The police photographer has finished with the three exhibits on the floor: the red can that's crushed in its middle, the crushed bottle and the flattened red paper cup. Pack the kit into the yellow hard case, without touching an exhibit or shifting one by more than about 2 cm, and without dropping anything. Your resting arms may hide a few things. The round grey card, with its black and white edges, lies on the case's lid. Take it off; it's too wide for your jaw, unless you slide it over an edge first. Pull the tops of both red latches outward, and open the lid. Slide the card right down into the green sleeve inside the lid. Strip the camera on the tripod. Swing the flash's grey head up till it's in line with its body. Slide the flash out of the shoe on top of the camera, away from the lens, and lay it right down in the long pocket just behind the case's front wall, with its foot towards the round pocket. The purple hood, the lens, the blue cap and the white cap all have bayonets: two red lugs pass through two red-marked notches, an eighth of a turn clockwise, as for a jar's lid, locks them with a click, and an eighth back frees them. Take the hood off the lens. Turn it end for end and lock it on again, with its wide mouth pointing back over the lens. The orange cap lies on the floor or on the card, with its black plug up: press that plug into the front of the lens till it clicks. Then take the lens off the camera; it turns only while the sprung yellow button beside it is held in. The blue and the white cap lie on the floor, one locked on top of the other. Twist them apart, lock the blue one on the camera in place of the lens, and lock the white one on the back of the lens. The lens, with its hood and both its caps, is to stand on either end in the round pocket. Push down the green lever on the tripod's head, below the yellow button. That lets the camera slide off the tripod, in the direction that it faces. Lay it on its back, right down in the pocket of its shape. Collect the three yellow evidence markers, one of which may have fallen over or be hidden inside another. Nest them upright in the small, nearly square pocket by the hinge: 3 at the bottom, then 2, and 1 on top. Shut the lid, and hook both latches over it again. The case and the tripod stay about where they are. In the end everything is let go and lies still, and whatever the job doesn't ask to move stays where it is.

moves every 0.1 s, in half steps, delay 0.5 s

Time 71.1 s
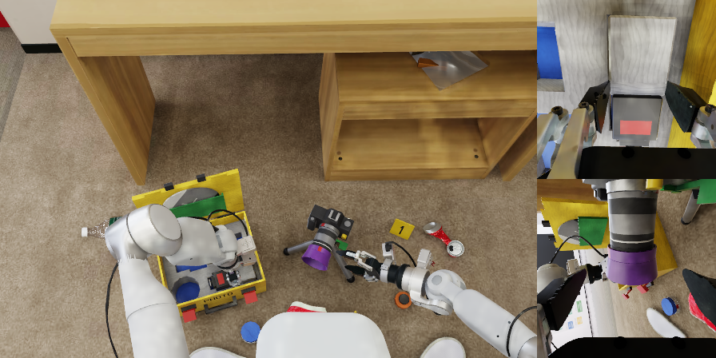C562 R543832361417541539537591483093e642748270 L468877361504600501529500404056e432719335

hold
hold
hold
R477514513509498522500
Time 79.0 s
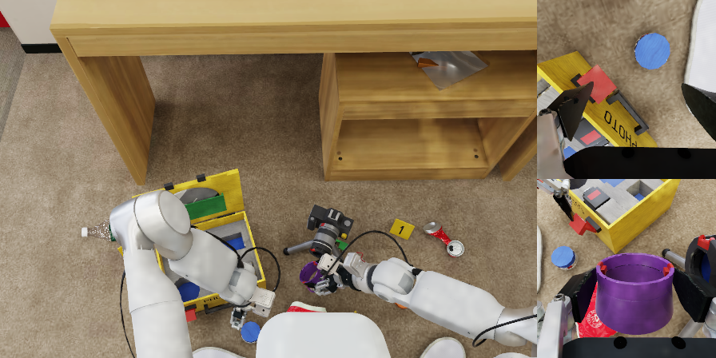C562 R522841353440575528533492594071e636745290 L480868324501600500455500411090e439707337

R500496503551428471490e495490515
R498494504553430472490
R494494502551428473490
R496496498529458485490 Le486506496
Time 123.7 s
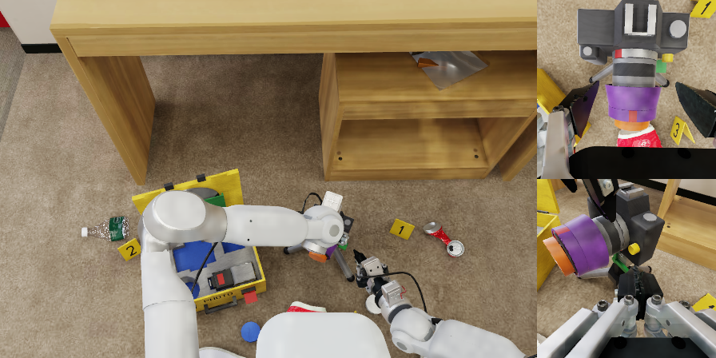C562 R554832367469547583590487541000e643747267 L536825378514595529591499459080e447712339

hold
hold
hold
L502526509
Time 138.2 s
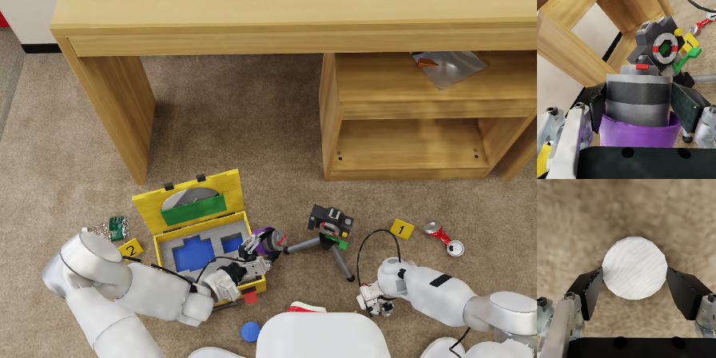C562 R580896343501600500466500594062e625757298 L502818372569527567537566435060e405721319

hold
hold
hold
R482454510508484503490
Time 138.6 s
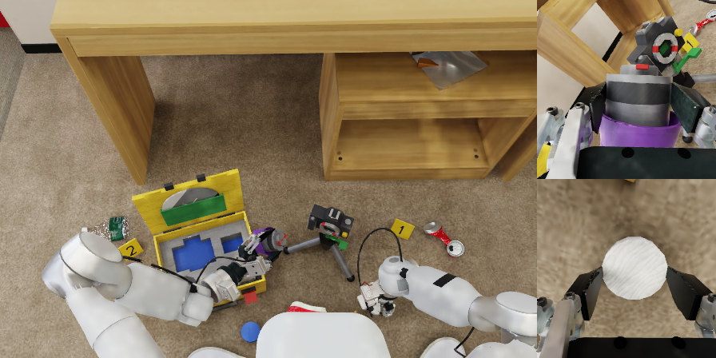C562 R580889342500600500466500594062e627754297 L502818372569527567537566435060e405721319

R459410520518468508490
R433392530528452513490
R422398529532444515490
R416400526530442516490
R419400529530442516490
R422400532532444515490e524470476
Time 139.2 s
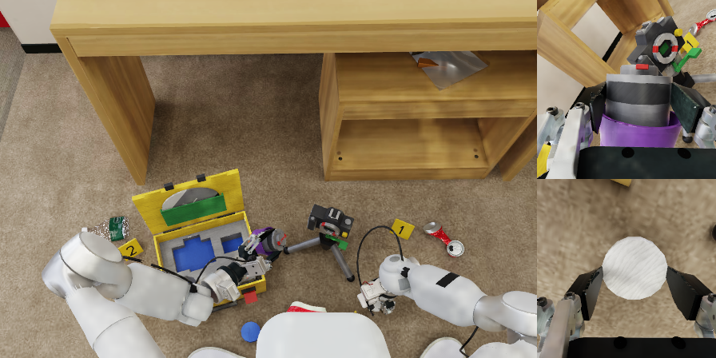C562 R577881345498600506456494590062e630750296 L502818372569527567537566435060e405721319

R423402531532444515490e521476476
R420400531533444516490
R423400533533444516490
R424398535532444515490
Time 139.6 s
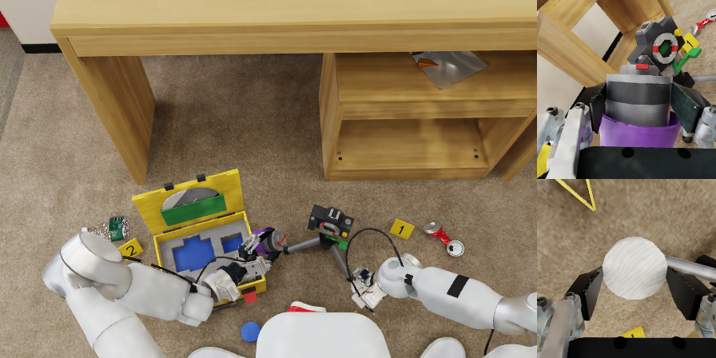C562 R560861352481595524426470560062e636741293 L502818372569527567537566435060e405721319

R424400538533444513490
R422398539535444515490
R424400538532444515490e493496514
R427400541533446513490e487500525
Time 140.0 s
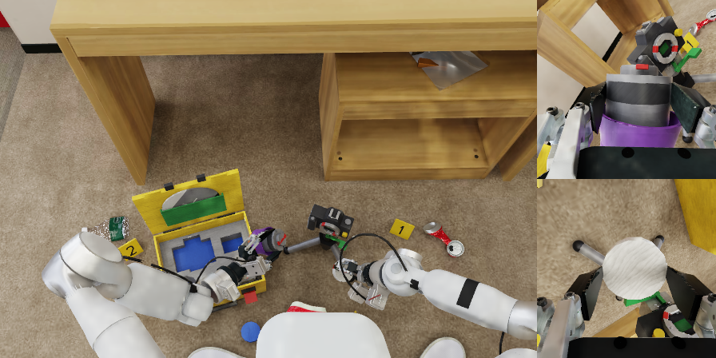C562 R544842358459585532414452517062e639735290 L502818372569527567537566435060e405721319

R424398543533446516490
R425406536532446515490
R429410541533448513490
R453462531521466508490
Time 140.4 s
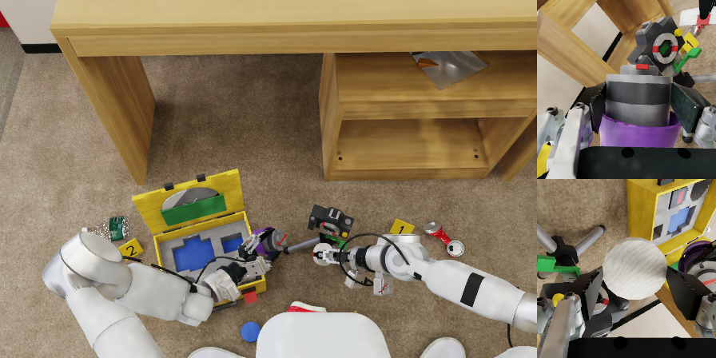C562 R526820365435571528425445464062e639732294 L502818372569527567537566435060e405721319

R476512521510484505490
R494528508
R499518499
hold
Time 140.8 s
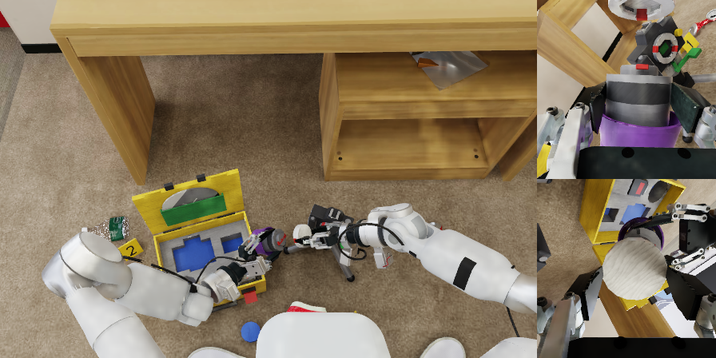C562 R513803370421560515448450431062e635731299 L502818372569527567537566435060e405721319

hold
hold
R497506497501502501490
R496510496501502504490
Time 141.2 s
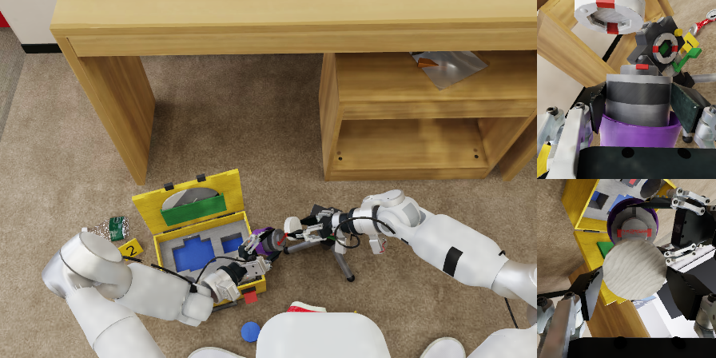C562 R510805373419557513454452425062e632732304 L502818372569527567537566435060e405721319

R498514491501502504490
R501516492501502504490
R501516492501504504490
R499514490500502506490
R499514490500502506490
R499516493501504504490
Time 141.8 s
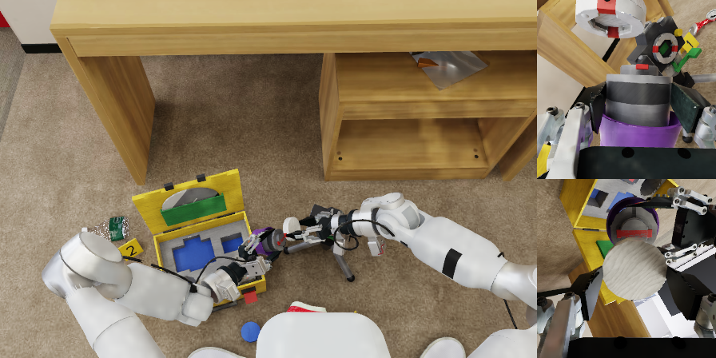C562 R509806372418555514455452425062e632734303 L502818372569527567537566435060e405721319

R500516494501504504490
R499514490501502504490
R499514493501502504490
R499514493501502504490
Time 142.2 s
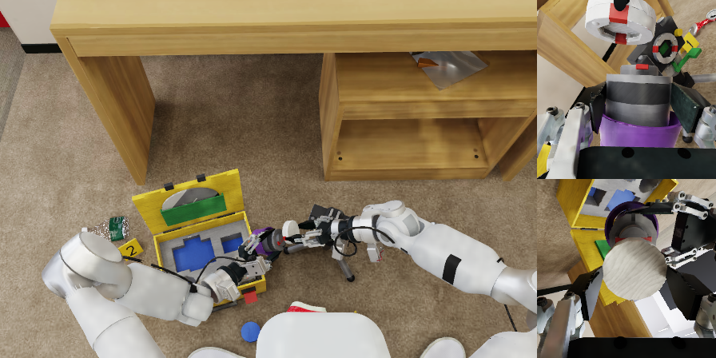C562 R508808371416551516455451425062e632735302 L502818372569527567537566435060e405721319

R499514493501502504490
R501516492500502506490
R501516492500502506490
R500518494501504504490
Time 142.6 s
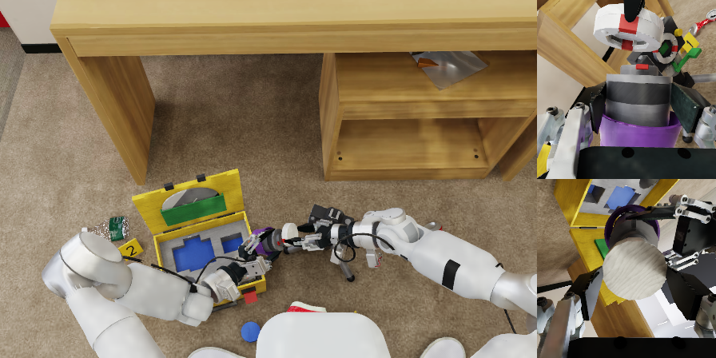C562 R508810370415549519455450425062e633737301 L502818372569527567537566435060e405721319

R496516496
R498512494500502503490
R492508499
R491508502
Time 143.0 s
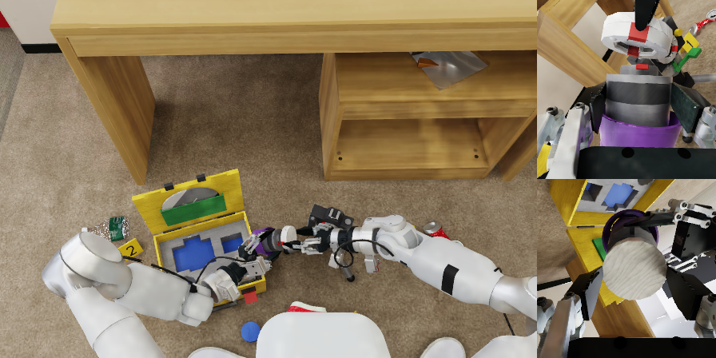C562 R507813369413545520457449425062e633739300 L502818372569527567537566435060e405721319

R491506502
R496504501
R497502503
R496500504500500497490
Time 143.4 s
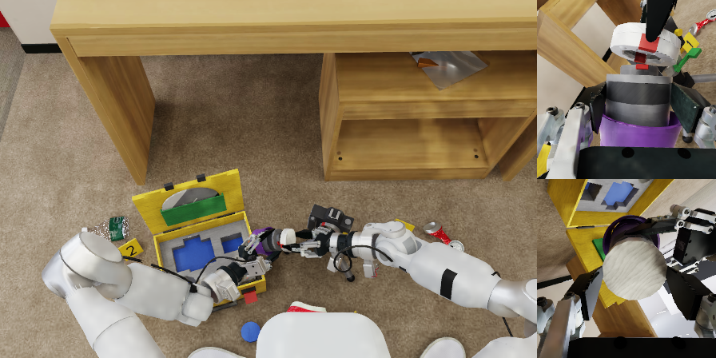C562 R506815368412543522456449426062e632741299 L502818372569527567537566435060e405721319

R497496505499498496490
R496496504495492491490
R493498504491490484490
R491500505490488482490
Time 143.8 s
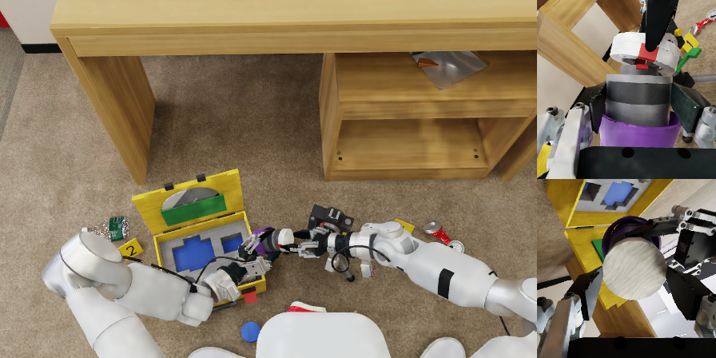C562 R505816369413543522456449426062e631741301 L502818372569527567537566435060e405721319

R491500502491488484490
R493504504495494491490
R491506502
R496506501
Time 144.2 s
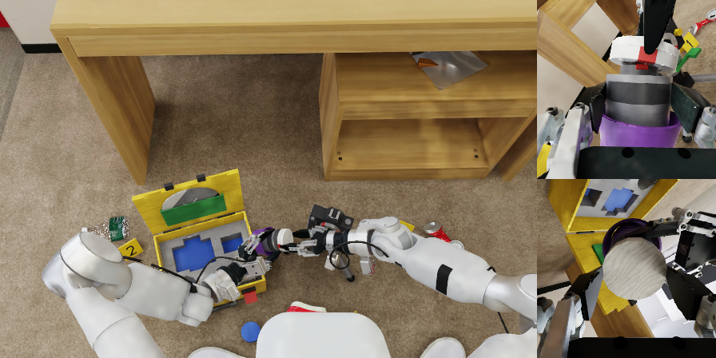C562 R505816369415550516456449426062e630740303 L502819372569528567537566435060e405721319

R497504500
hold
hold
hold
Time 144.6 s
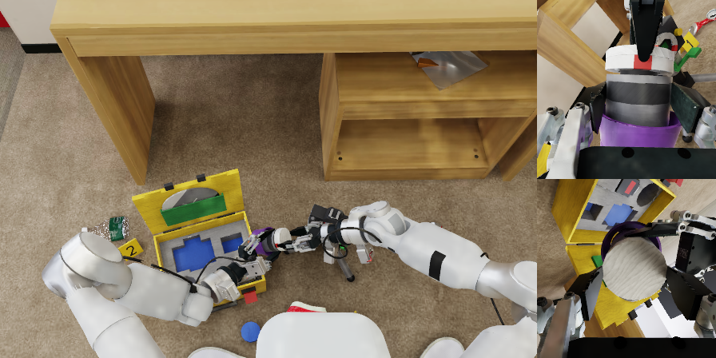C562 R503816369418556510456449426062e627738308 L502819372569528567538566435060e405721319

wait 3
R497504500
R496504498
R497504500
L504498499
R499502499 L504498499
R501502499 L504498499
R501500499489508499490 L504498499
R501500499477514501490 L504498499
R501500499473518503490 L504498499
R500500500500500500490
R500500500500500500490
R500500500493504501490
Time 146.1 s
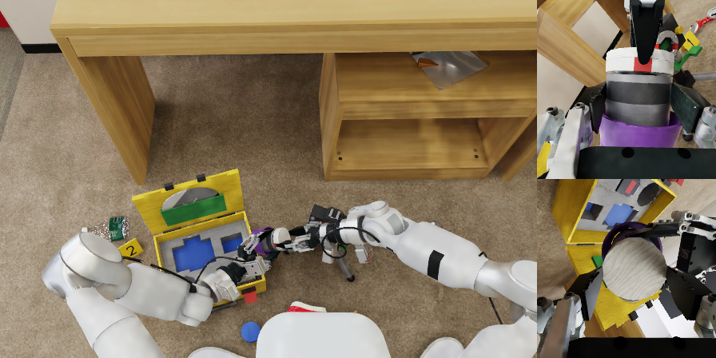C562 R503816369418556510454446429062e627739308 L502819372568528567537566435060e405721319

hold
R500500500507494499490
R499500499514490498490
R499500499517488498490
